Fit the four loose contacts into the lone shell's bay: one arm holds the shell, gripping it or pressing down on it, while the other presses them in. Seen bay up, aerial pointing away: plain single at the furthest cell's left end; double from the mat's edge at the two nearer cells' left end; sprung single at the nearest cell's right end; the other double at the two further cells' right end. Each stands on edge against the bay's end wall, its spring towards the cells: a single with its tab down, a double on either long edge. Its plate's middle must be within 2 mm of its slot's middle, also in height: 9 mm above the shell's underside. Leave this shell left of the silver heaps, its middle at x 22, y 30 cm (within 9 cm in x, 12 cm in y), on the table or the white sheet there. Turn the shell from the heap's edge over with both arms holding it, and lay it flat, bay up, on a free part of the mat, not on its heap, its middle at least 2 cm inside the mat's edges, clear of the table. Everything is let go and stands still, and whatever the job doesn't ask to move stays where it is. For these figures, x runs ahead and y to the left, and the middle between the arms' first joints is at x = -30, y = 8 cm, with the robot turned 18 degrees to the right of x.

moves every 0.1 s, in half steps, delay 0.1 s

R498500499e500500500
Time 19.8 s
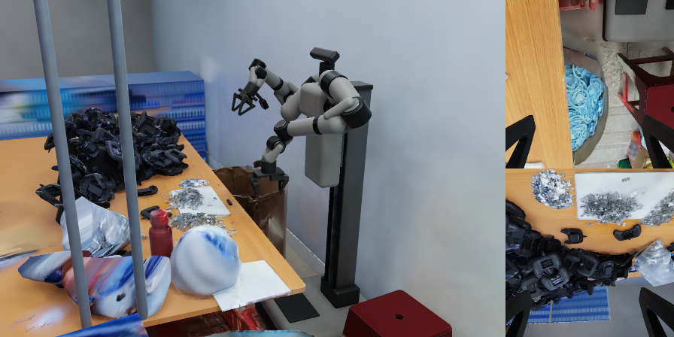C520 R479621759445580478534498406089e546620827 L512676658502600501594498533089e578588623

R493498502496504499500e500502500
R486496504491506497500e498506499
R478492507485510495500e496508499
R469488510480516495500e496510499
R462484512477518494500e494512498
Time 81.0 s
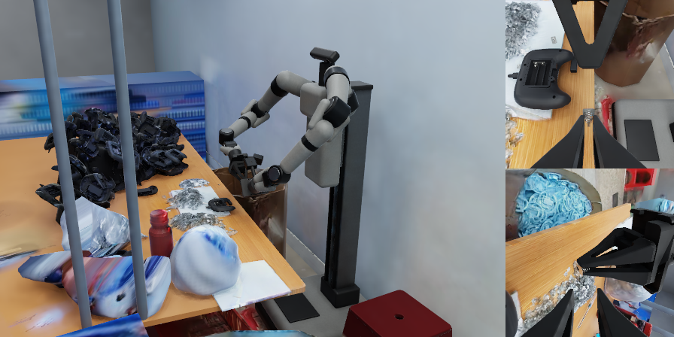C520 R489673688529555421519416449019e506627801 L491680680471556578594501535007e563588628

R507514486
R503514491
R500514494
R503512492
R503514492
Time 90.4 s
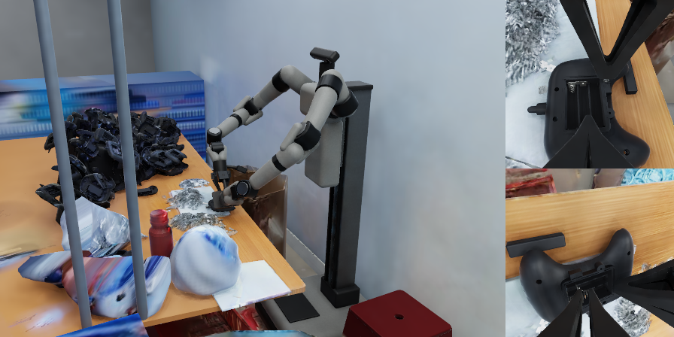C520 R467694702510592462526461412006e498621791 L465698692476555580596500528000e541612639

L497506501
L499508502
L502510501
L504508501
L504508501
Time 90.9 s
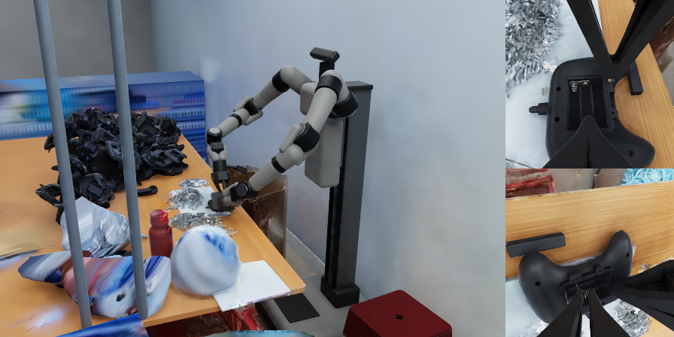C520 R467694702510592462526461412006e498621791 L464698692476554580596502528000e541613640

L504508499
L506508500
L506508500
L506506500
L504506499
L504504499
L504504499
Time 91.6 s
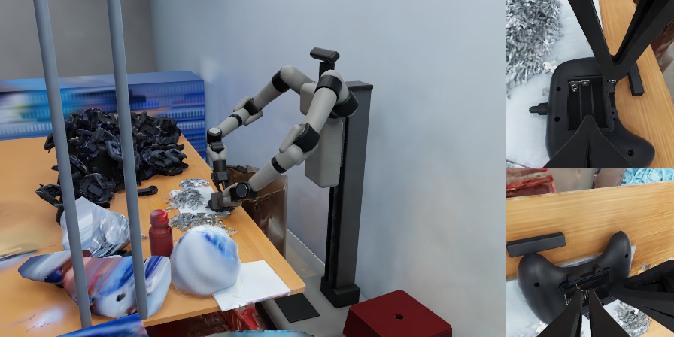C520 R467694702510592462526461412006e498621791 L464698692475554581596502528000e541613640

R491504501500494500500 L504504499
R484506503500490500500 L504504499
R482506502500490500500 L504504499
R486500497498490499500 L503504499
R491498495 L504504499
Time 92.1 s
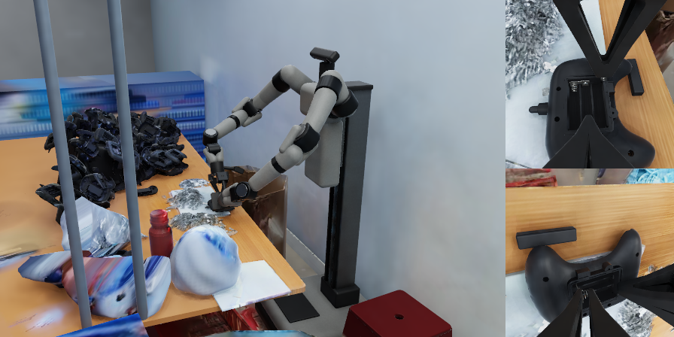C520 R464696703513592463531461413006e497622788 L464698692475554581596502528000e541613640

R495502496 L504504499
R496506499499498502500 L504504499
R496508501 L504504499
R498510499500498500500 L503504499
R503508499 L504504499
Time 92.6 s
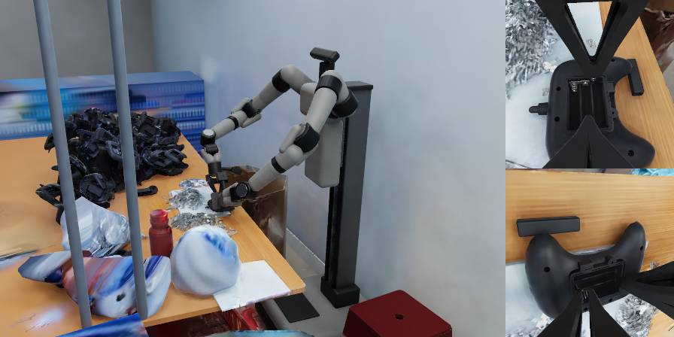C520 R462697702513592463533461414006e497623786 L464698692475554581596502528000e541613640

R504504499 L504504499
R504502499 L504504499
L504504499
L503504499
L503504499
L504504499
L503504499
L503504499
L504504499
R504500501 L503504499
R506500502 L504504499
R503502503 L504504499
R500508506 L503504499
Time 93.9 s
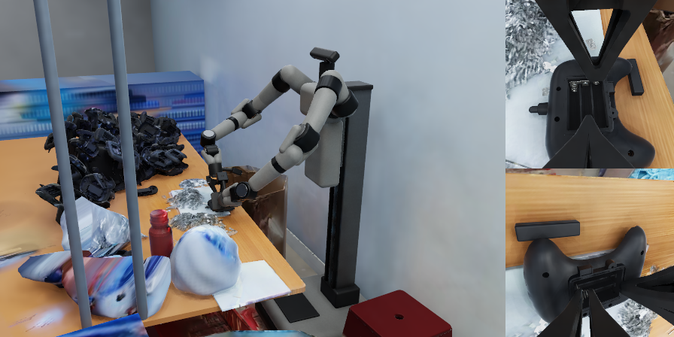C520 R463697702514592463534460415006e497623786 L464698692475554581596502528000e541613640

R501508504 L503504499
R499508504 L504504499
R501506504 L504504499
R502504507 L504504499
R501502509 L504504499
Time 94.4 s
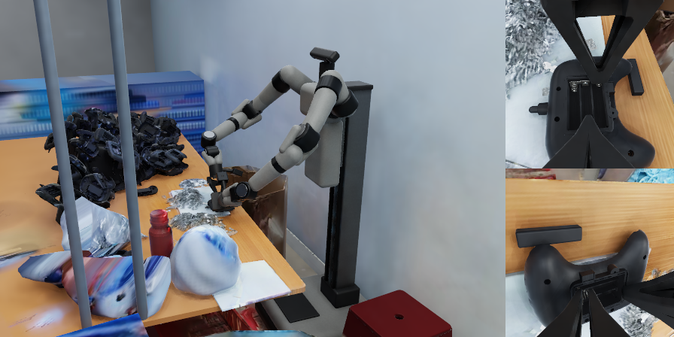C520 R464699703514592463534460415006e497624786 L464698692475554581596502528000e541613640

R500502511 L503504499
R500500506 L503504499
R499502504 L504504499
R499502504 L504504499
R499502504 L504504499
R499502504 L503504499
R499502504 L504504499
R499502504 L504504499
R499502504 L503504499
R499502504 L503504499
L503504499
R496500501 L504504499
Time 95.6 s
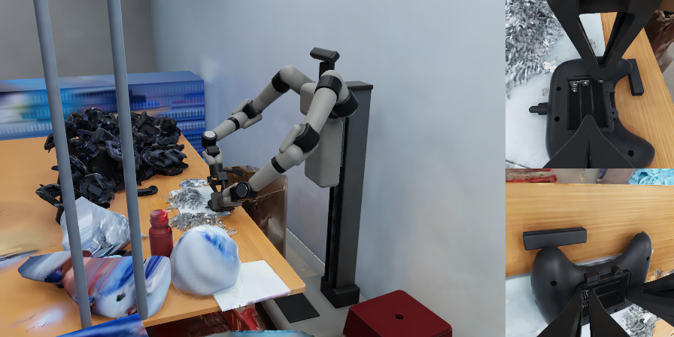C520 R464699704514592463534460415006e497624787 L464698692476554581596502528000e541613640

R492500497 L503504499
R495502496 L504504499
R497504497 L504504499
R497504497 L503504499
L503504499
L503504499
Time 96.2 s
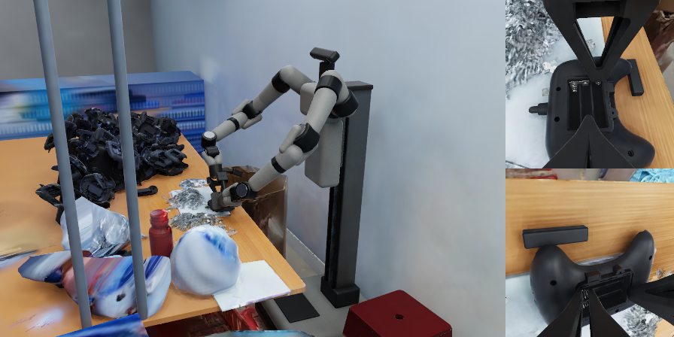C520 R463699703514592463534460415005e497624787 L464698692476554581596502528000e541613640

L503504499
L503504499
L503504499
L503504497
L503504499
R501498503 L503504497
R502498505 L503504497
L503504499
R501500504 L503504499
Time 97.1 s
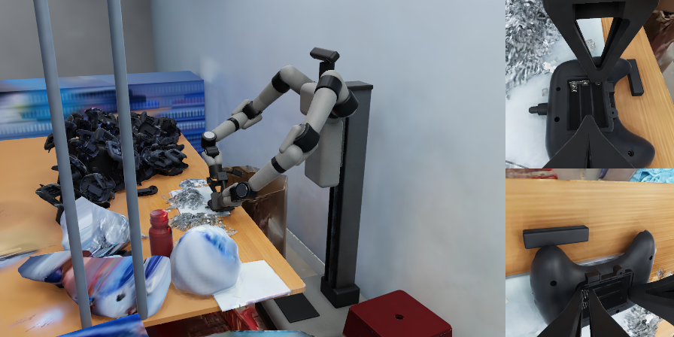C520 R463699703514592463534460415005e497624786 L464698692476554581596502528000e541614640

L503504497
L503504497
L503504499
L503504497
L503504497
L503504497
R500500500500500500514 L503504497
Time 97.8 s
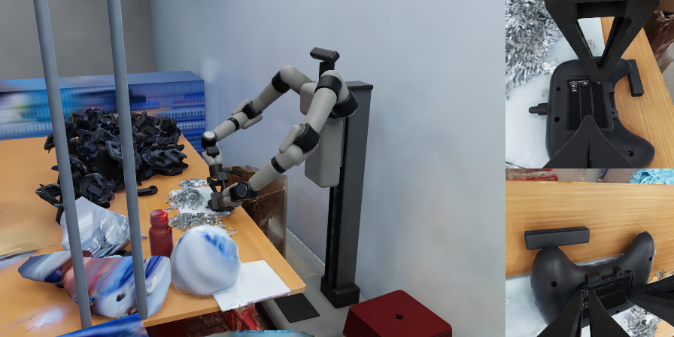C520 R463699704514592463534460415005e497624787 L464698692476554581596502528000e541614640

R500500500500500500505 L503504497
L503504497
L503504497
L503504497
L503504497
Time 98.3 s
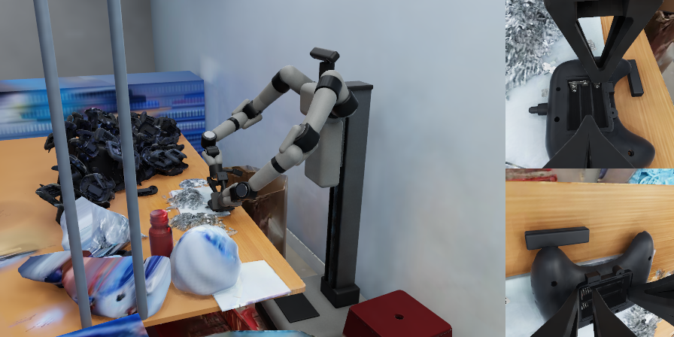C520 R463699704514592463534460415011e497624787 L464698692476554581596502528000e541614640

L503504499
L503504499
L503504497
L503504497
L503504497
L503504497
L503504497
L503504497
L503504497
R500492500 L503504497
R501482498504500501500 L503504497
R499482496515500505500 L503504497
R498484493524498511500 L503502499
R497482484527498514500 L503504497
R500480477526498511500 L503502499
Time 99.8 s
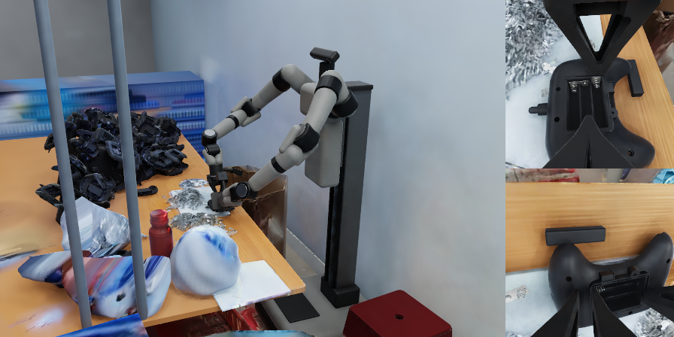C520 R462699706509597478535477409011e496621785 L464698692476554581596502528000e541614640

R502480475526498511500 L503504499
R499482478525498513500 L503504499
R502486484528498512490 L503504497
R502486482528498512490 L503504497
R502490482513498507500 L503504497
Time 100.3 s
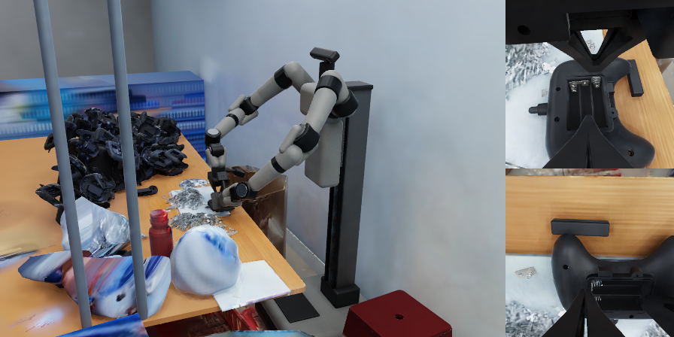C520 R462697705497600506536507407001e493617778 L464698692476554581596502528000e541614640

R503498484 L503504497
R501506498 L503504497
R501504496 L503504497
R505502493 L503504497
R506500494 L503504497
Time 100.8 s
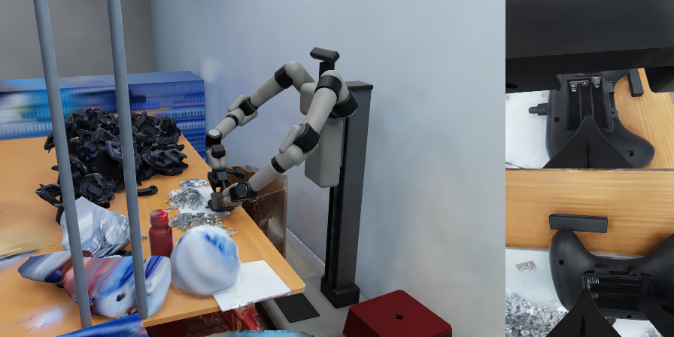C520 R461698704495599511536512407000e492617774 L464698692476554581596502528000e541614640

R507500492 L503502497
R508500490 L503504497
R506500494 L503504499
R503500497e497492497 L503502499
Re497492497 L503504497
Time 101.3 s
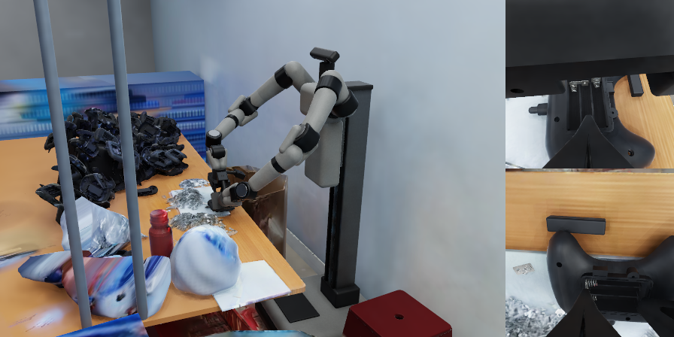C520 R462698703496599509536510407000e492617774 L464698692476554581596502528000e541614640

R496496499 L503504497
R494494498 L503502499
R496496499 L503504499
R498498499 L503502499
L503504497
